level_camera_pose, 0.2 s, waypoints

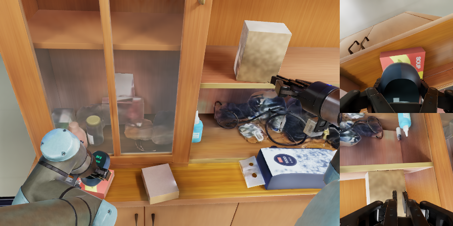R 315 376 645, -39 21 90, -92 -12 -37, 13. L -208 716 582, 4 88 47, -95 -11 28, 70. Camera 816, 4 62 79, 100 -6 0
R579594411461521590408488463013 L448679396504588547405489528070

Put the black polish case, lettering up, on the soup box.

R593591415468500595405500468000 L443689398505597525402500519031
